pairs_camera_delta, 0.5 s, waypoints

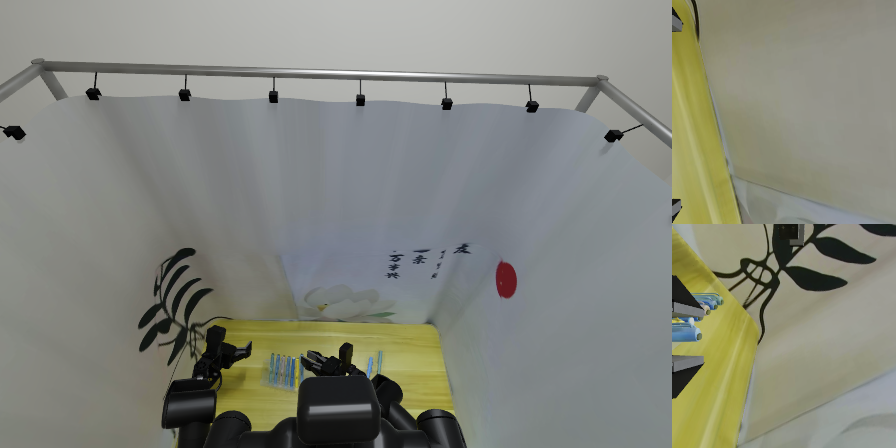R -102 483 1119, -85 -25 47, 51 -19 84, 30. L -341 391 1075, 20 -22 95, 96 23 -15, 107. Camera 1297, 3 -66 -75

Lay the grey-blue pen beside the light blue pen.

R: position x=-18 y=-7 z=+9 rotation rx=+0.1 ry=-0.1 rz=+0.0 grip=-30
